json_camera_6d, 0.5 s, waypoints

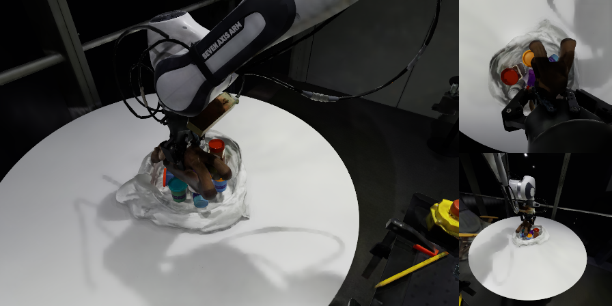R -104 18 742, 2 76 64, -53 56 -64, 53. Camera 608, 0 -76 -65
{"arm": {"position": [-0.104, 0.018, 0.742], "rotation": [0.846, 0.328, -0.421, -0.533, 0.556, -0.638], "gripper": 0.053}}

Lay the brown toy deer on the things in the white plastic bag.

{"arm": {"position": [-0.108, 0.027, 0.753], "rotation": [0.842, 0.349, -0.411, -0.539, 0.554, -0.634], "gripper": 0.077}}
